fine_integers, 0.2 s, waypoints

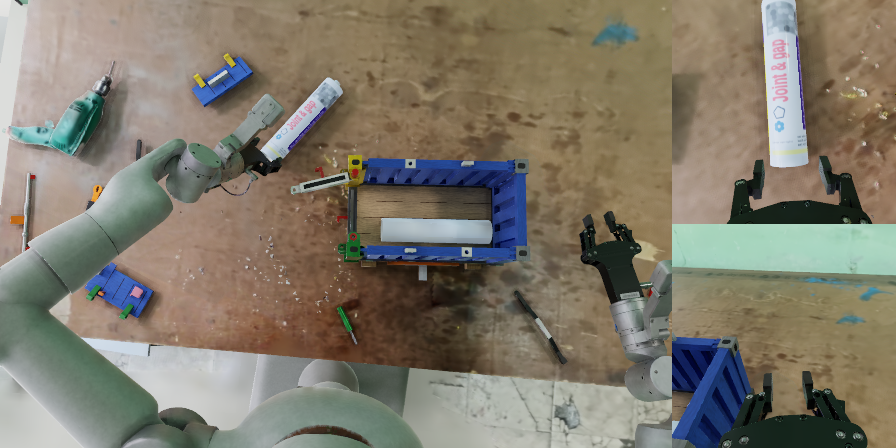R 440 -386 258, 92 29 -27, 30 -95 -2, 29. L 511 219 81, 42 -27 -87, -54 -84 0, 55. Camera 265 32 1150, 12 2 -99, 16 -99 0
44021,-38645,25790,-23309,-3388,-17673,2934,51124,21884,8131,27854,-8095,7410,5472

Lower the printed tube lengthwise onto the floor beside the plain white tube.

44015,-38631,25772,-23281,-3397,-17694,2966,51567,21791,7249,27888,-8088,7430,5586
